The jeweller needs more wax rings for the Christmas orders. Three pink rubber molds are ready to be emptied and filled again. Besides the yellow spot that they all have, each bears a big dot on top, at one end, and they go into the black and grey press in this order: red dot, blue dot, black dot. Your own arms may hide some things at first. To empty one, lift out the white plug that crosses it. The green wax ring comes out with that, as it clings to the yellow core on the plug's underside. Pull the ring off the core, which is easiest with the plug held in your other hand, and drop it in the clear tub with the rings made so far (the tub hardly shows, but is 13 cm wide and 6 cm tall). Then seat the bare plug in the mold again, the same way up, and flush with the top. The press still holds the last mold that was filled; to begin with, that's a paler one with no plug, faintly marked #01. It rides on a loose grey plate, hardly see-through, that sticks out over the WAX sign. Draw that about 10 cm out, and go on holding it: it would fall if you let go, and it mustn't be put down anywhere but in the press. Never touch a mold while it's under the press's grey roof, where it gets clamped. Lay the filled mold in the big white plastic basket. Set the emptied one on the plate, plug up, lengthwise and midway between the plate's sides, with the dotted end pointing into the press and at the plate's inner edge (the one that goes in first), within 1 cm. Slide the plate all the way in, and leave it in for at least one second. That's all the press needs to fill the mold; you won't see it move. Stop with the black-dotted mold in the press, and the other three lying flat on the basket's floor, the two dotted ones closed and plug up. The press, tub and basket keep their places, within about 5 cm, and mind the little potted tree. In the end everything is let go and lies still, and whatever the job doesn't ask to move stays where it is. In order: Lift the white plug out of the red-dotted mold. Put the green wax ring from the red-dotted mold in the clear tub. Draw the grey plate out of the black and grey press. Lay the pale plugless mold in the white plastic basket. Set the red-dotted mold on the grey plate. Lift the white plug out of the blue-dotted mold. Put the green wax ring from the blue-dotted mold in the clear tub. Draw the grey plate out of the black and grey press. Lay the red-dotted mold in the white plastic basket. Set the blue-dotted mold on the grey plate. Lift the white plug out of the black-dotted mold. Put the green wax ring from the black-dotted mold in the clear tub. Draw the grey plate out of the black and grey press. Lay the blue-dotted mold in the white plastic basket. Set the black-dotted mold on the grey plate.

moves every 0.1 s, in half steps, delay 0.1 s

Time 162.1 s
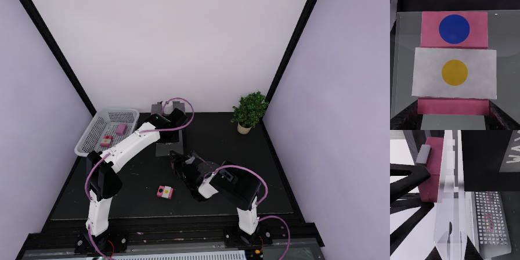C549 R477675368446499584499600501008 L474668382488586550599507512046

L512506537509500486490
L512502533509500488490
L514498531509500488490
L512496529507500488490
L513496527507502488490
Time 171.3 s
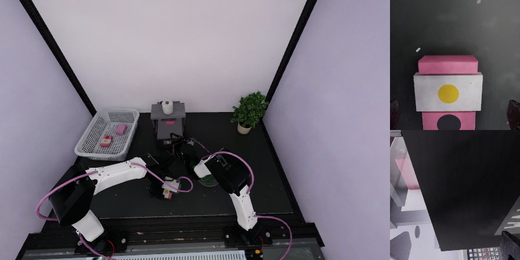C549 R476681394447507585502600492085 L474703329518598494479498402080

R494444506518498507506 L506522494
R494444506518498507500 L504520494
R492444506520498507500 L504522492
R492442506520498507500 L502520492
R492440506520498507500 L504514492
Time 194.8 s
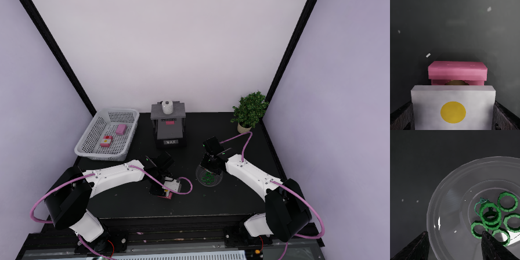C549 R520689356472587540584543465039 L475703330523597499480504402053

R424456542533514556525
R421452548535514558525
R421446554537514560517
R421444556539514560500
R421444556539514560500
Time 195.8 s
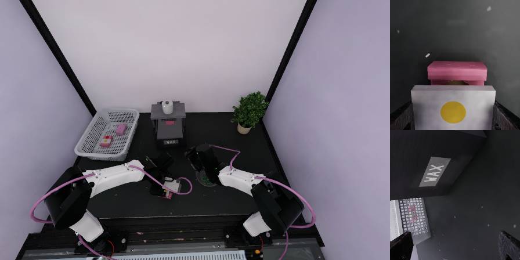C549 R496684371446548569543586474063 L475703330523597499480504402053

R438436561545520561500
R443436557545520561500
R445432557547520563500
R447422559548520565500
R452410563543514555500
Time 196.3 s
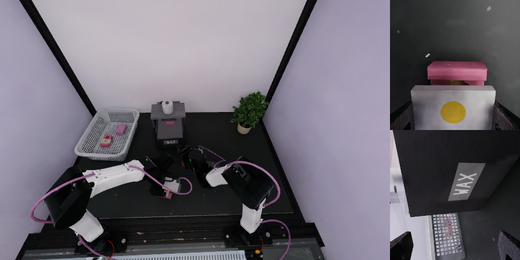C549 R485687380445523581518597485063 L475703330523597499480504402053

R461404558536510542500
R473408549528506530500
R480424539521504521500
R484452533515502515500
R487472525510500509500
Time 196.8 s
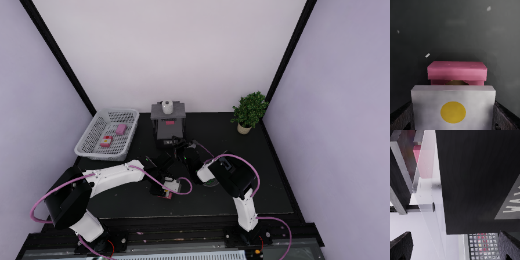C549 R478678389447504584502600496063 L475703330523597499480504402053

R489478521508500506500
R491476522508500506500
R491476522508500506500
R491482524506500504500
R497486518506500504500
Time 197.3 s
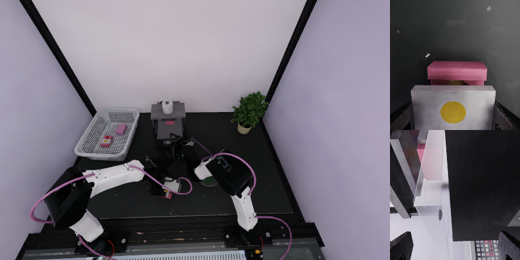C549 R475676392446502584500600498063 L475703330523597499480504402053

R501486514
R503486510
R505484510506500502500
R503484510506500502500
R503484510506500502500
R503484510506500502500
R505484510506500504500
R503484510506500504500
R504484508506500504500
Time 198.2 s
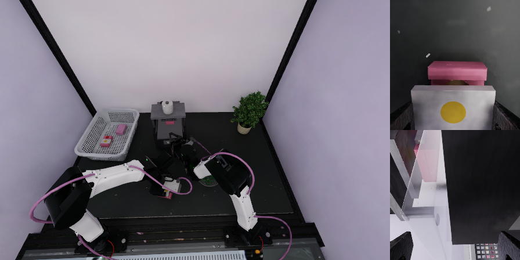C549 R475677393447502585500600498063 L475703330523597499480504402053

R502484506506500502500
R500484504506500502500
R500484504506500502500
R500484504506500504500
R500484504506500502500
R500484504506500502500
R500484504506500502500
R500484504506500502500
R500484504506500502500
R502486504
R502488502
R502490502
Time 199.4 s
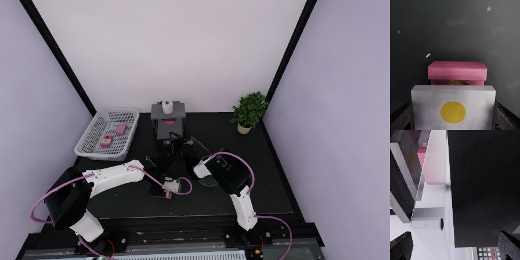C549 R475676394447501585499600498063 L475703330523597499480504402053

R502490502
R502490502
R502492502
R502492502
R502492502
R502492502
R502494500
R500494500
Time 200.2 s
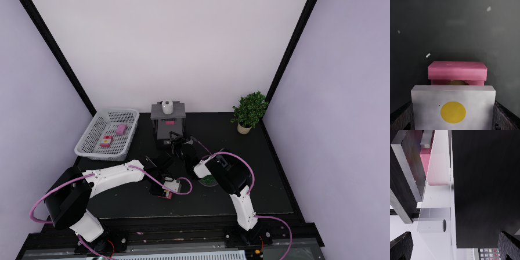C549 R475675394447500585499600499063 L475703330523597499480504402053

R500496500
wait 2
L500506500498500500500
L498512498496500502500
L498518498494500504500
L498524494494502506500
L498526494492502506500
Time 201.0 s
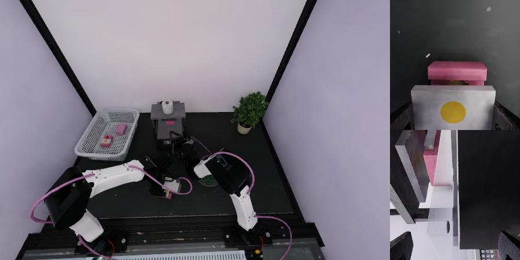C549 R475675394447499585499600500063 L475703330523597499480504402053

L496530492492502508500
L494534494490500507500
L496532494492502508500
L496528494492502506500
L498522494494502506500
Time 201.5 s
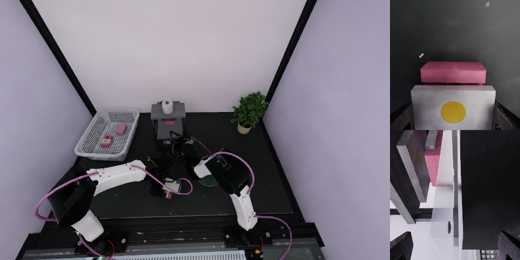C549 R475675394447499585499600500063 L474706329520598497480501402053

L498518496494502504500
L498516496496502504500
L498516498496500504500
L498516496496502504500
L498516496496500504500
L498516496496500504500
L498516496496500504500
L498518498496500504500
L498518498496500504500
L498516498496500504500
L498514498
L498512498
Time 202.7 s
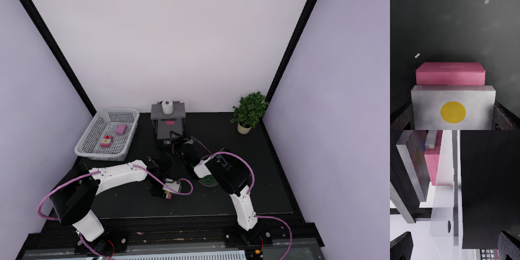C549 R475675394447499585499600500063 L474707329520598496479500402053

L498512498
L498512498
L498512498
L498512498
L500510498
L498508498
L498504498
hold
hold
L500504498
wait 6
L482500493500500498500
L467496486500498496500
L457498478
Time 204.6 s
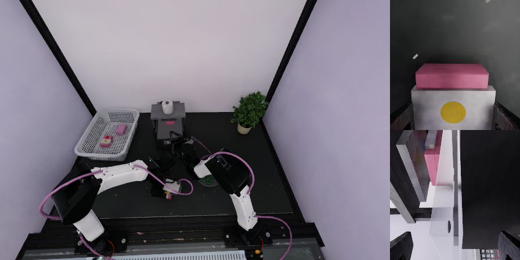C549 R475675394447499585499600500063 L474708329521598496479500402053

L452498471
L451498473
L455500475500500506500
L459500480500500506500
L459500480500500508500
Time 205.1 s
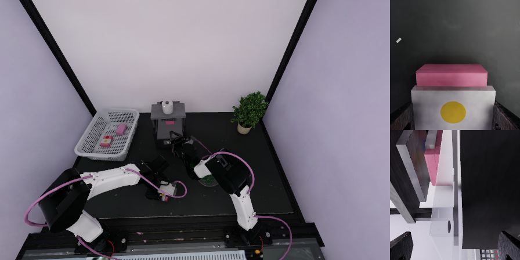C549 R475675394447499585499600500063 L470707326524597496480501402053

L459500480500500508500
L457500480500500508500
L461500482500500508500
L465500484500500508500
L471500488500500508500
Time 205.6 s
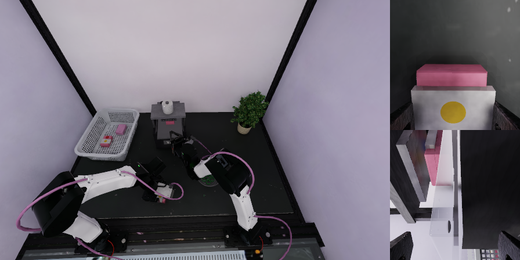C549 R475675394447499585499600500063 L467707324525597496480501402053

L473500486497500510500
L475502485497502512500
L475502485497518512500
L475502485497534512500
L473502486499550512500
L475502487499558512500
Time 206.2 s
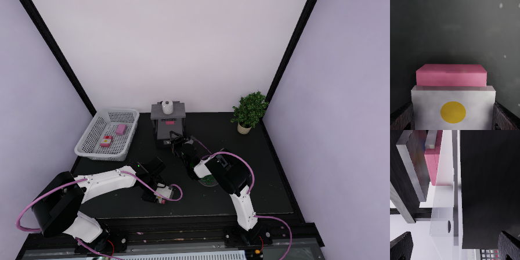C549 R475675394447499585499600500063 L467707323524597494469501405053

L475500489499560512500
L474502493499562512500
L474502495501562510500
L474500497503564510500
L474500501506564508500
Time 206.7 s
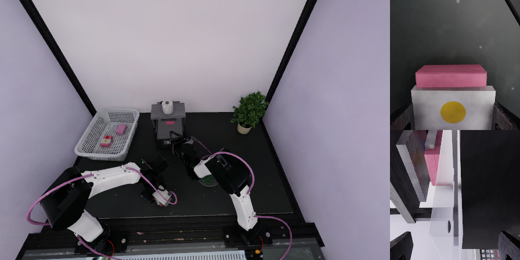C549 R475675394447499585499600500063 L467707321520597485438500421053

L474500503506564508500
L476500505506564508500
L478500507506564508500
L479500509508548508500
L481500511508532508500
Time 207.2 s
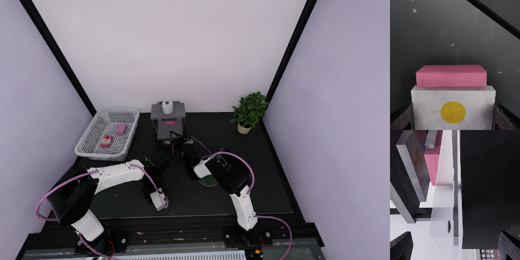C549 R475675394447499585499600500063 L466707320513597478415500447053

L481500511508518506500
L483500511508512508500
L485500511508508508500
L485500511508506508500
L485500511508504508500
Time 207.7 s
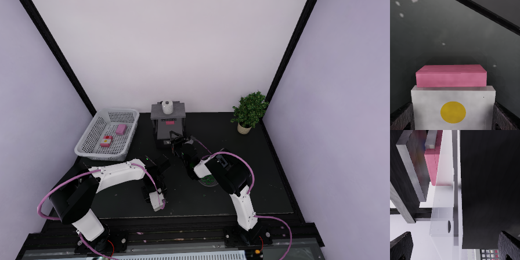C549 R475675394447499585499600500063 L466707320512597477412500452053

L485500511508504508500
L485500511508504508500
L485500511508504508500
L485500511508504508500
L485500511508504508500
L485500511508502508500
L487500509506502506500
L492500508504500504500
L494500506
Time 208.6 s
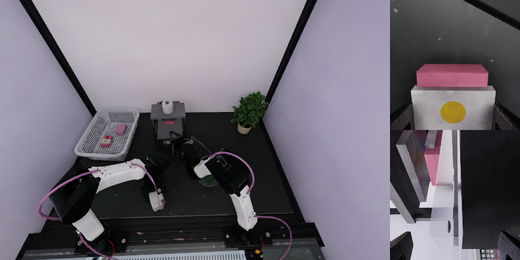C549 R475675394447499585499600500063 L465708321511597479411500454053

L494500506
L494500506
L494500506
L494500506
L494500506
L494500504
L496500502
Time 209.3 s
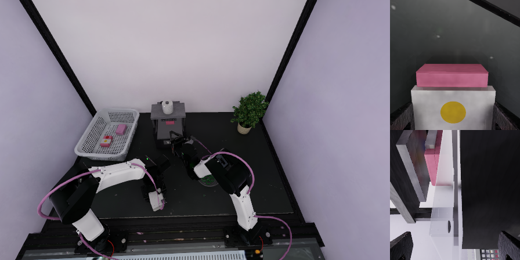C549 R475675394447499585499600500063 L465708321510597480411499454053

hold
hold
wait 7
R500500500500500500492 L498500502500498502528
R500500500500500500492 L498500502500498502528
R500500500500500500484 L502498498498500498520
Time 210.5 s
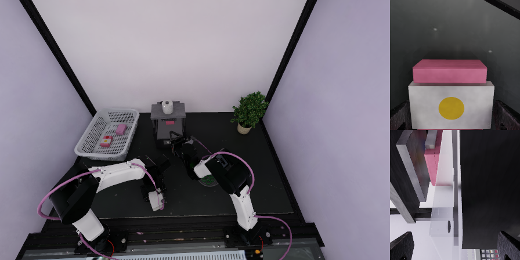C549 R475675394447499585499600500057 L463708323506598483412497454080

R500500500500500500484 L511494491496500494500
R500500500500500500484 L515492487494502492500
R500500500500500500484 L517492485493502490500
R500500500500500500484 L517492485493502490500
R500500500500500500484 L519492483493502488500
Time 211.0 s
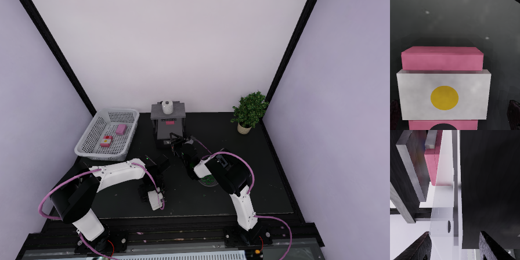C549 R475675394447499585499600500029 L462709324504599484412496453080

R500500500500500500484 L519492483493502488500
R500500500500500500485 L519492483493502488500
R500500500500500500488 L519492483493502488500
R500500500500500500491 L519492483493502488500
R500502500498500500493 L519492485493502490500
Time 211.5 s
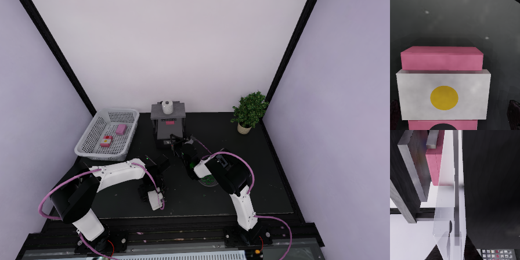C549 R475674394447499585498600501008 L462709323504599484412496453080

R500502500498500500495 L517492487493502490500
R500502500498500500495 L515492489494502492500
R501502490 L512462493496498492500
R501502478 L512432493496496492500
R504502472 L512414495498494492500
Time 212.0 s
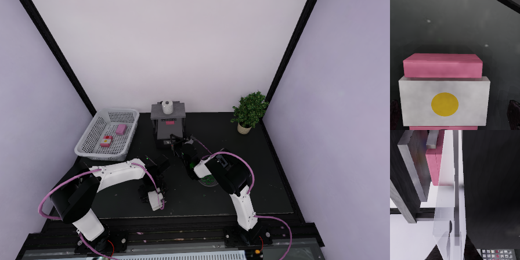C549 R475674394447499585498600501008 L462707322505598481412495453080

R507502450 L516408505501480488500
R510502428 L512418507501466486500
R511502412 L506430506497454486500
R511500408 L507434512499446486500
R511500410 L513432521501444484500
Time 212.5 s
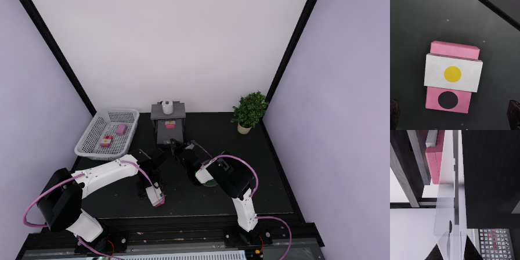C549 R477674384447499585499600501008 L462695324512598485422500438080

R511498410 L517430525501442482500
R511498410 L517430527501442482500
R511498410 L515430527501442482500
R510498436 L516432529503442482500
R508496460 L516430529503442480500
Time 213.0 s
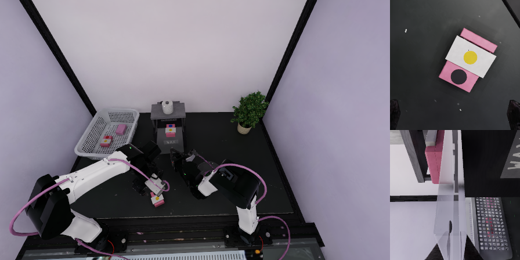C549 R478675368447499585499600500008 L462686329521598493447505415080

R504500494 L516430531505442480500
R503502510 L516430535505442480500
R504502508 L518430537505442480500
R502502506 L518430539505440480500
R500502506 L516430541507440480500
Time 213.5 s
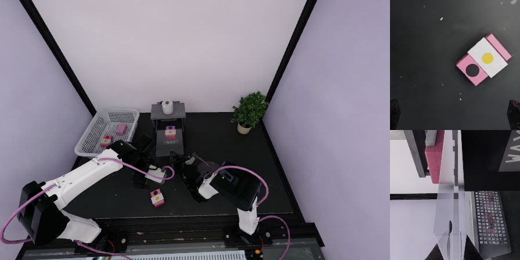C549 R478675368447499585499600500008 L463678334527596503478509403080

R500502504 L514430541509440480500
R500502504 L512428545509440482500
R500502506 L511428549511440483500
R500502504 L513428553511438483500
R500502504 L511432551511438485500
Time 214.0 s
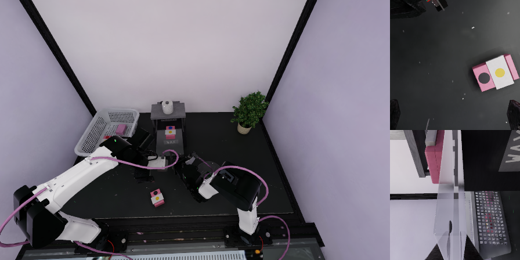C549 R478675368447499585499600500008 L464669339530594514513511401080

R500502504 L511434553511438485500
R500502506 L513436553511440485500
R502502506 L515440555511440485500
R500502504 L517446555509440486500
R500502504 L519450557509440486500
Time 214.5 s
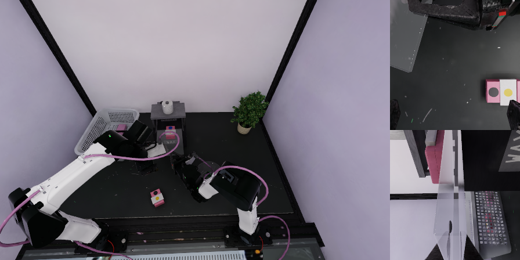C549 R478675368447499585499600500008 L464660347528592529548513413080

R500502504 L523452555509440486500
R500502504 L525452555511442487500
R500502504 L525454557511442487500
R500502504 L527458560511442487500
R500502504 L527462560511440487500
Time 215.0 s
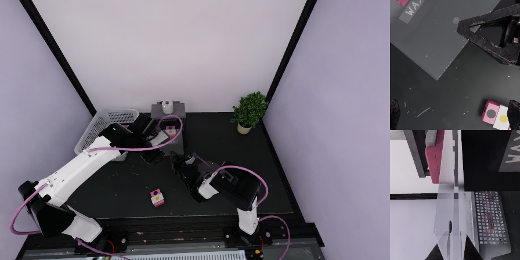C549 R478675368447499585499600501008 L467654356519590539577511437080

L529468560511440487500
L531474560511440485500
L531482560513440485500
L531490560513440485500
L531496558513440487500
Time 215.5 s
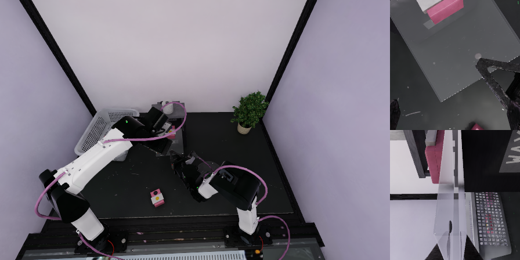C549 R478675368447499585499600501008 L470654364510589545593509463080

L531500556513440487500
L527506554515440487500
L523510551515438487500
L515512557515448489500
L512510563515460489500
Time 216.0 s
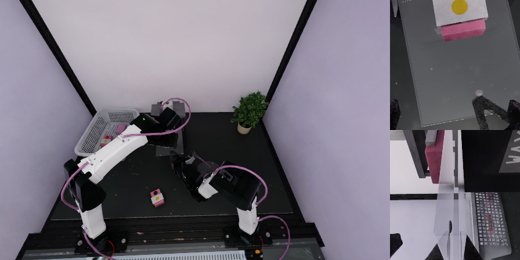C549 R478675368447499585499600501008 L474660372497588548600505496080

L509508561515472491500
L505502556514480493500
L507480552521486491500
L507464548523488491500
L510454543525492489500
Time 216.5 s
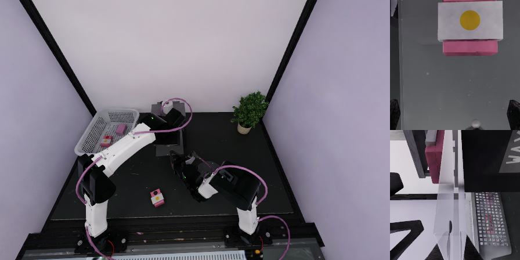C549 R478675368447499585499600501008 L474664377493588548600504507080

L510456537523494491500
L508466533520496493500
L506470528518496495500
L505476524514496495500
L505482520510496497500
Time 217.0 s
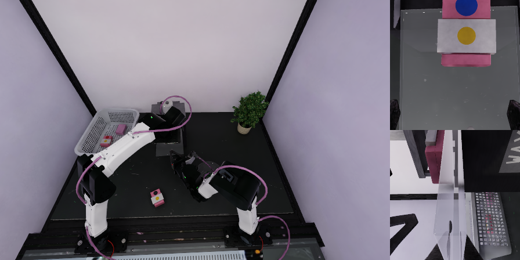C549 R478675368447499585499600501008 L475662378494586551600502508080

L503488516508498498500
L503494514506498498500
L503494514506498498500
L503494514506498498500
L503494514506498498500
L503494514506498498500
L503494514506498498500
L503494514506498498500
L503494512
L503494510
L502492508
L502492506
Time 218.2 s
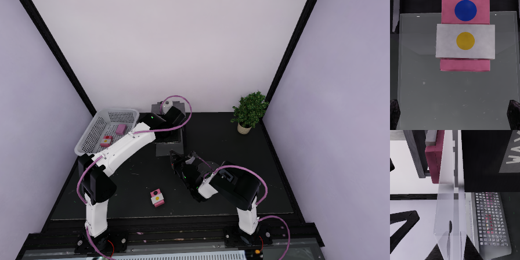C549 R478675368447499585499600501008 L475662379494585552600502509080

L502492504
L502492504
L502492504
L502492504
L502492504
L502492502
L502494502
L500496500
hold
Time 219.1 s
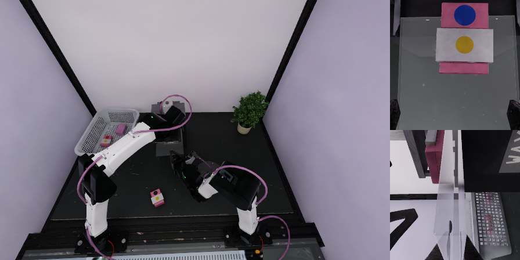C549 R478675368447499585499600501008 L475662380494585553600501509080

hold
L506526506494504504500
L511554513490508507500
L511558515488508507500
L509556517490510505500
L509540517494510502500
L509528515498510498500
L509530513498510498500
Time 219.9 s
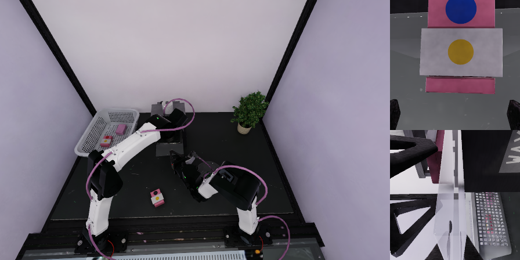C549 R478675368447499585499600501008 L476670385492586551600505508080

L508542508494508500500
L504548506492508502500
L504542502492508502500
L502534494492508502500
L502506494496504500500
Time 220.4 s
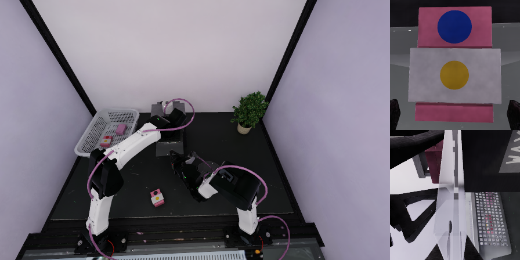C549 R478675368447499585499600501008 L477672388493585552600503508080

L500484494502500496500
L500484492
L500484492
L500486492
L500486492
L500486492
L500486492
L500484492
L500486492
L500486492
L500486492
L500486492
L500486492
L500486492
L499482490
L499478486500504496500
L499478486
L499478486
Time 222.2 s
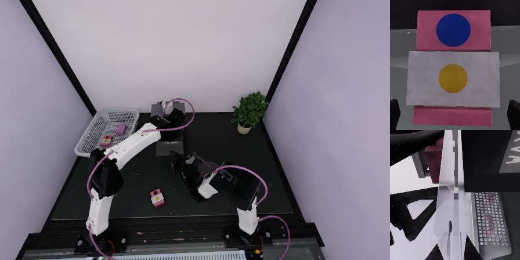C549 R478675368447499585499600501008 L477672388494585553600503508080

L499484490
L500492492500502498500
L500496492
L500500492
L500502492
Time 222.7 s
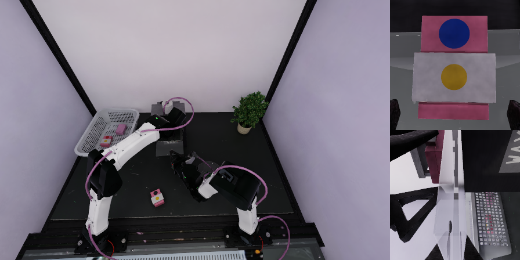C549 R478675368447499585499600501008 L477671388494584553600502508080

L500500492
L500500494
L500500494
L500500494
L500498494
L500500494
L500500494
L500500494
L500500494
L500498494
L500498494
L502494496
L502494496
L502496496500502500492
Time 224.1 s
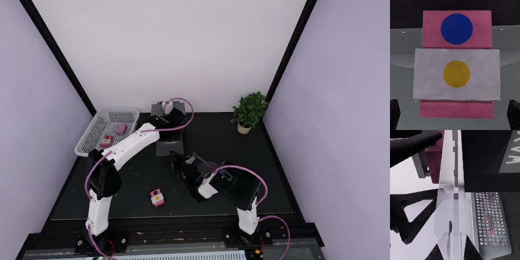C549 R478675368447499585499600501008 L476671387494585553600502508080

L502496496500502500492
L502496498500502500484
L502496496500502500484
L502496496500502500484
L502496498500502500484
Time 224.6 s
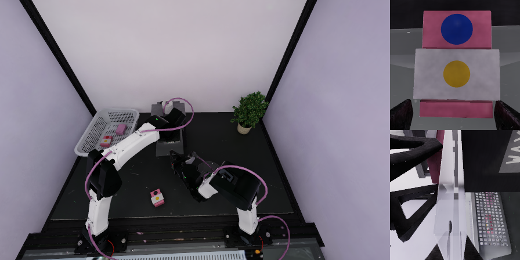C549 R478675368447499585499600501008 L476671387494585553600502508056

L502496498500502500484
L502496496500502500484
L502496496500502498484
L502496496500502500492
L502496498500502500492
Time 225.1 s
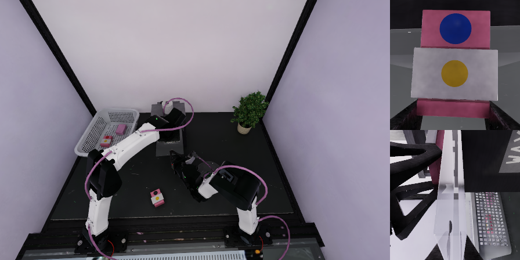C549 R478675368447499585499600501008 L476671387494585553600502508046

L502496498500502500492
L502496496
L502496498
L502496498
L502496498
L502496498
L502496498
L502496498
L502496498
L502496498
L502496498
L502496498
L502496498
L503480484
L506464472
L481442453
L457420441
L433428450502502496490
